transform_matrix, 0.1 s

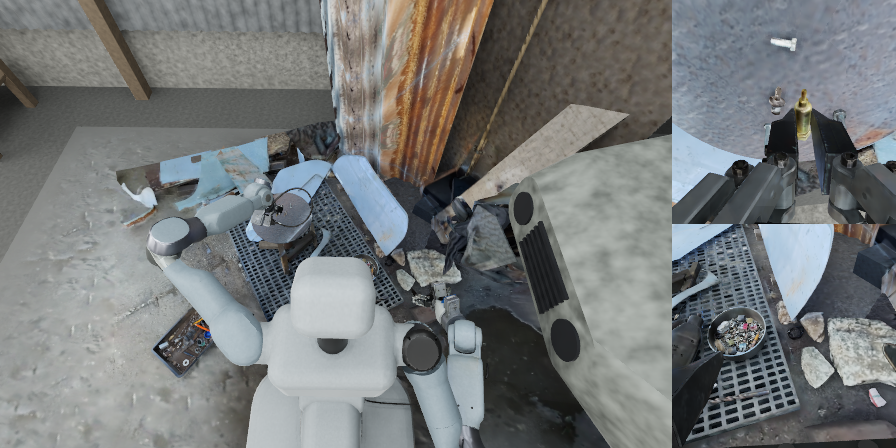R 300 -338 358, 78 20 -58, 25 -97 0, 101. L 619 247 357, 38 -8 -92, 26 97 3, 10. Camera -199 -7 1617, 52 0 -86, 1 -100 0
right matrix: 0.565 0.254 0.785 0.300 0.151 -0.967 0.205 -0.338 0.811 0.002 -0.585 0.358; gripper: 0.101
left matrix: -0.886 0.258 0.384 0.619 0.248 0.966 -0.077 0.247 -0.391 0.027 -0.920 0.357; gripper: 0.010

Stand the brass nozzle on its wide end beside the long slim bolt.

left matrix: -0.939 -0.122 0.321 0.625 -0.106 0.992 0.069 0.232 -0.326 0.031 -0.945 0.364; gripper: 0.004
